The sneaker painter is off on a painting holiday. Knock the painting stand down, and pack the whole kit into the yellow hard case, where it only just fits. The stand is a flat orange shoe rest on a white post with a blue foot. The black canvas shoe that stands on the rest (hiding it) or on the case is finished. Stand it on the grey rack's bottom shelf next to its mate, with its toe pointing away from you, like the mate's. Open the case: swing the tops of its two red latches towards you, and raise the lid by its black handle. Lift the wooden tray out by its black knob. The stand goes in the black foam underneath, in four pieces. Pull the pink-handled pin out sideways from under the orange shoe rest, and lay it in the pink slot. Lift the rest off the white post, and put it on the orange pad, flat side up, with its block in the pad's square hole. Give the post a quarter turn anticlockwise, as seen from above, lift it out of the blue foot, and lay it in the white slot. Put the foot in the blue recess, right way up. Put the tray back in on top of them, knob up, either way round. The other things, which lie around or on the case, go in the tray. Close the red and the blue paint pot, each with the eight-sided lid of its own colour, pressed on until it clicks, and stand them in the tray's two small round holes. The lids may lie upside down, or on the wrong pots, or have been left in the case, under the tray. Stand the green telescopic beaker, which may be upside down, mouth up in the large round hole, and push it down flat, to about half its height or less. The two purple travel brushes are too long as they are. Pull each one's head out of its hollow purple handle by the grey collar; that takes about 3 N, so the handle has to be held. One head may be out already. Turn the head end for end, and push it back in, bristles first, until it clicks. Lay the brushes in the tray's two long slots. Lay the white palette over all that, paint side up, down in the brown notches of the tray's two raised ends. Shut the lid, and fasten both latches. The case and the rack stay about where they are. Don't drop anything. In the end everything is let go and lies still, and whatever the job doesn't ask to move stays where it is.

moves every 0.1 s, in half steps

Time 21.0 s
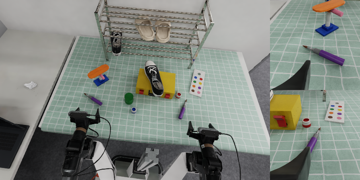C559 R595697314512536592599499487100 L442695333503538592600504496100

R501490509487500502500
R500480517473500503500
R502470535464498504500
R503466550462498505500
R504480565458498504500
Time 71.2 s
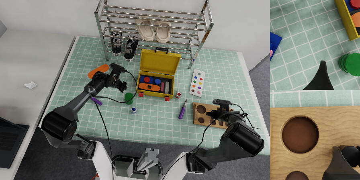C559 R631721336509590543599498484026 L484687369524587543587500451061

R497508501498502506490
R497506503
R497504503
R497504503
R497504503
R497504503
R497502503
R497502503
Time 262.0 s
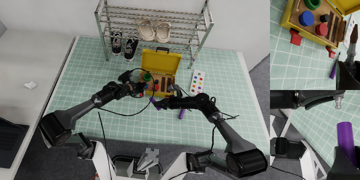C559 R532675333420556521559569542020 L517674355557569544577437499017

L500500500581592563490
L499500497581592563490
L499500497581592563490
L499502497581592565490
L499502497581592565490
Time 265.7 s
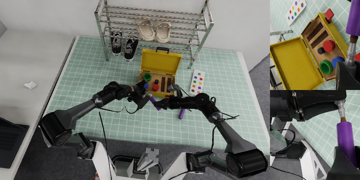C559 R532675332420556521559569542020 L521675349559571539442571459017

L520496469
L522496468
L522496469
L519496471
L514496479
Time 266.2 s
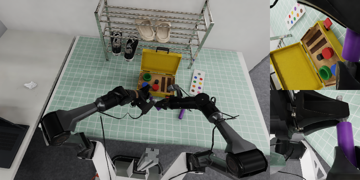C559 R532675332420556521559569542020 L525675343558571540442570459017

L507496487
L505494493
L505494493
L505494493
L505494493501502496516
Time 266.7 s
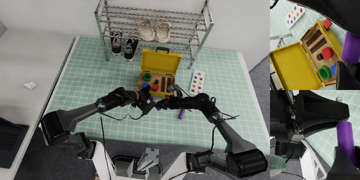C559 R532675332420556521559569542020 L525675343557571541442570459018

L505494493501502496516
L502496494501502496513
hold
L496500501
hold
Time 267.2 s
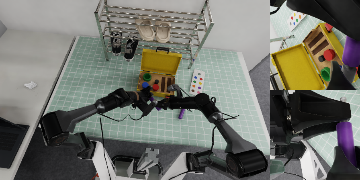C559 R532675332420556521559569542020 L526674342559570541443572461032

L493500508
L489500513
L488500515
L488500517
L486500516
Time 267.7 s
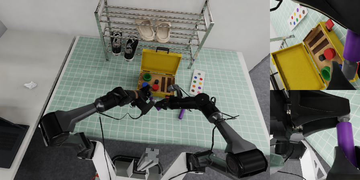C559 R532675332420556521559569542020 L525674344560570540443572461032

L486502516
L490502511
L494502506
L495502502
L497502503
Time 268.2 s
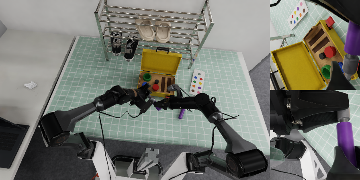C559 R532675332420556521559569542020 L524674345560569540443572461032

L497502503
L495502502
L497502503
hold
hold
hold
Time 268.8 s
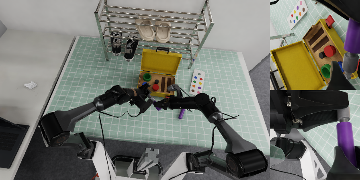C559 R532675332420556521559569542020 L523674345559570540443572461032

hold
hold
hold
L500500500502500501469
L500500500502500501469
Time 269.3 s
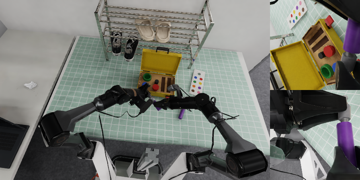C559 R532675332420556521559569542020 L523674345559570540442572460018

L500500500500500500483
L499500502500500500484
L499500502502500501484
L500500500502500501484
L505500493
L508500490
L511500487
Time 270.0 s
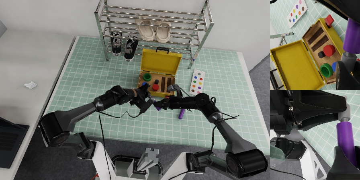C559 R532675332420556521559569542020 L523674345558570541443572460017

L511500487
L514500484
L516500478
L520500475
L518502479
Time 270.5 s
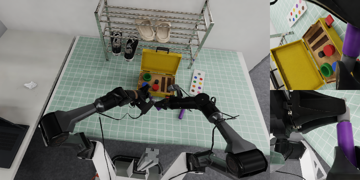C559 R532675333420556521559569542020 L524674344557570543443572460017

L515502482
L514500484
L514502486
L514500486
L512500485497506497490
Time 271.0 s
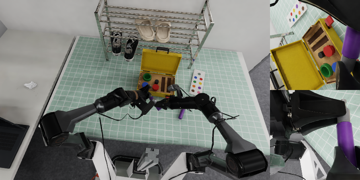C559 R532675332420556521559569541020 L524674344557570543443571460017

L511500487
L510500489
L510500489
L510500491
L509500493
L510500491
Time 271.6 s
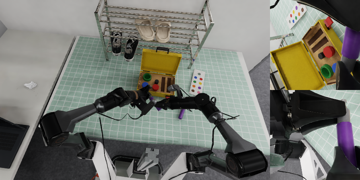C559 R533675332420556521559569542020 L524674343558570542442571461017

L509500493
L509500493
L507500492
L509500493
L509500493
L507500492
L509500493
L509500493499500497516
L509500493499500497516
L509500493499500497513
L493502513
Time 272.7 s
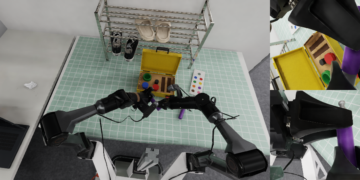C559 R532675332419555521558569542020 L527674340561569539443572461032

R504504501 L488504517
R504504501 L488504517
R503504499 L489504513
R503504499 L492504510
R503504499 L494502504
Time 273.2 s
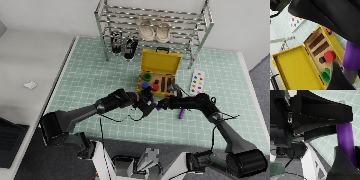C559 R532675332419555521558569542020 L527674341560569540443572460032

R503504499 L480486497
L462470493
R508512513500506494490 L448456486
R513520530502512488490 L444448480501502503500
R522532552503522480490 L462460482
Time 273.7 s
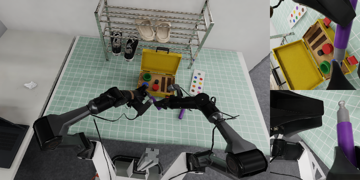C559 R533676334422558524563567541020 L519669341558570541441571461032

R527540571503528474490 L481474487
R521532559501522479490 L494482492
R525534562502524477490 L498484493
R525538566501526475490 L500482494
R521532554501522479490 L500482494
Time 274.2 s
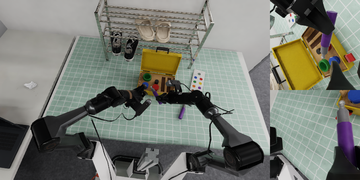C559 R538683346438570537579554530020 L517668340557571541441570461032

R525534560502526477490 L499486496
R527536567505528474490 L499492497
R521528559503522480490 L499496497
R525532562504524478490
R526534569504526476490
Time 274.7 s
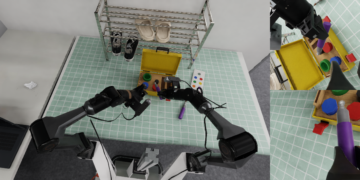C559 R543690357456578546590540517020 L517667339558570541441571461032

R522528557505522481490
R525530562506524479490
R526532569505526474490
R520526558505522481490
R525528560506524479490
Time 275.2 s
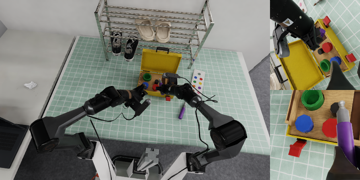C559 R548696368478582552597524502020 L517667339558570541441571461032

R524532564506524477490
R520526556505520481490
R520524550503520480490
R521524543503518480490
R519524541502518482490
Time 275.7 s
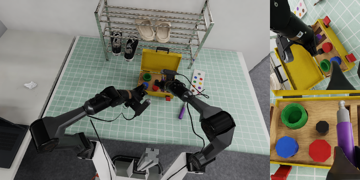C559 R552701378495582557599512490020 L517667339558570541441571461032

R519524535502516484490
R513516522500510489490
R510518512497506490490
R508520507496504492490
R506522506496502492490
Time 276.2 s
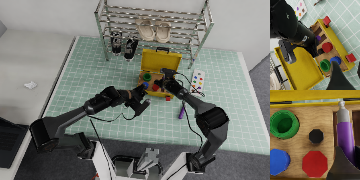C559 R554704382505582557598505483020 L517667339558570541441571461032

R507524505496502494490
R507522505496502494490
R507522505494504494490
R505518504496504494490
R505512504498502495490
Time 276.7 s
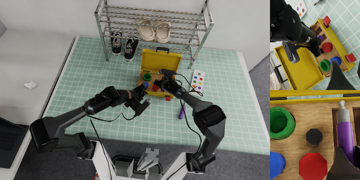C559 R554708383508583555598503482020 L517667339558570541441571461032

R504508501
R504506501
R504506501
R504506501
R502504501
